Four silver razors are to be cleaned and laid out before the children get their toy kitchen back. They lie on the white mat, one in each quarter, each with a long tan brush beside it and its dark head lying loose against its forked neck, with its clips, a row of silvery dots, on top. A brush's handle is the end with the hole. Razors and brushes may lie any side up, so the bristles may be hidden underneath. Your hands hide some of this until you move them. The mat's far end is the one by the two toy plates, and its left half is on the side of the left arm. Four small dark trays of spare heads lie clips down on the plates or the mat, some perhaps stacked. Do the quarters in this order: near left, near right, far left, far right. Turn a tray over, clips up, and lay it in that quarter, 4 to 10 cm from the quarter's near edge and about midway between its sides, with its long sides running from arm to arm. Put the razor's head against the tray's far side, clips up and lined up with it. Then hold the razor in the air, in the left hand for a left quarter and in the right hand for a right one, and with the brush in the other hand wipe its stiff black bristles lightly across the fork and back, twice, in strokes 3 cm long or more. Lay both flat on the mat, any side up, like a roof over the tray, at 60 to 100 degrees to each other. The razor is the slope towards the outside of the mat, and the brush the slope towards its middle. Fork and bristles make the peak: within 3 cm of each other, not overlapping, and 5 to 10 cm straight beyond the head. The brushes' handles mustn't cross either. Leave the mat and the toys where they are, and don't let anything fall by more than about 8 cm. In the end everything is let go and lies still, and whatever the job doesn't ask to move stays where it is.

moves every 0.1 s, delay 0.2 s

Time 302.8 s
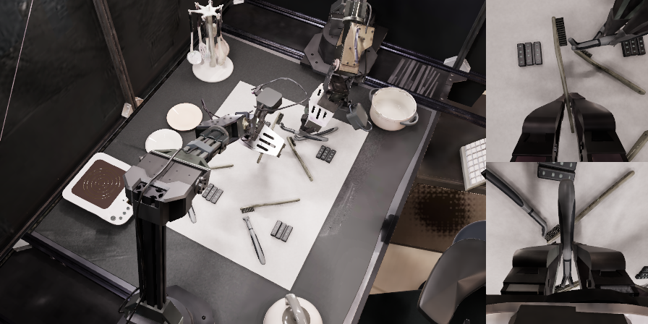C556 R536733427470595492531517593009 L514735421532587538418505558002

L491500490
L497498486499500500498
L503495487500501500498
L506495491
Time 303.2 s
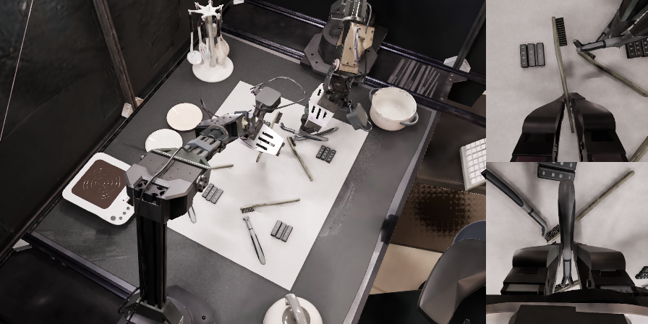C556 R536733427470595492531517593009 L512736420531588537418505557002

L507496493
L503498488499501500498
L498499484
L496500479498501500498
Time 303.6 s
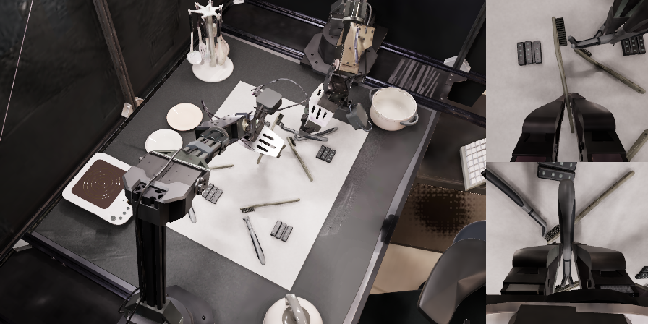C556 R536733427470595492531517593009 L513736419531588537418505558002

L495501478498501501498
L494501476498501501498
L494500475497500501498
L491503484497499501498
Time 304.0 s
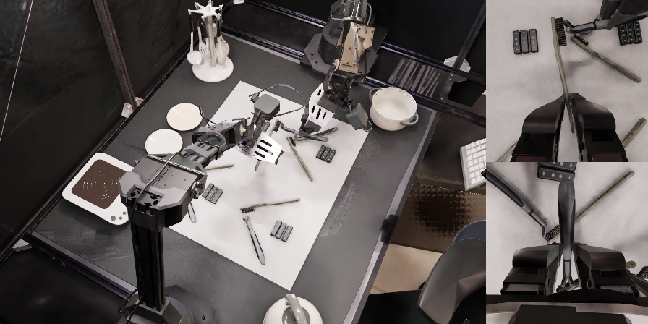C556 R536733427470595492531517593009 L511736413531589534418506558002

L487506494498497501498
L492506502
L498503509500498500498
L506499504501501499498
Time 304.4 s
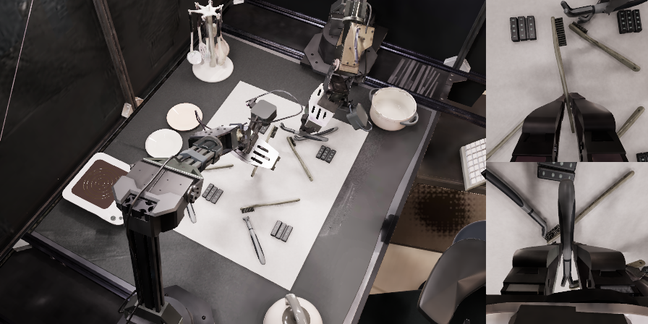C556 R536733427470595492531517593009 L508737411529590533418506557002

L511495498
L510495495501502500498
L509495494
L509497502501502499498
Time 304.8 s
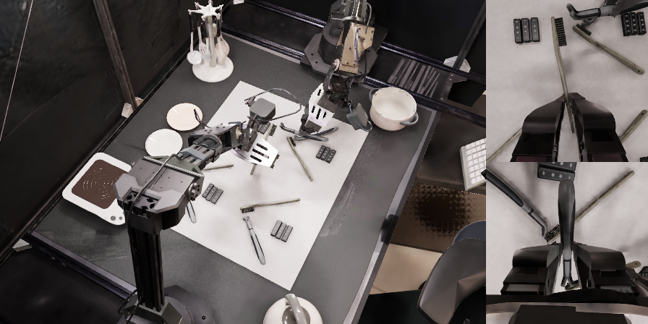C556 R536733427470595492531517593009 L509737411530589533418506557002

L509497510502501499498
L511497516503501499498
L510498517
L511496518503500499498
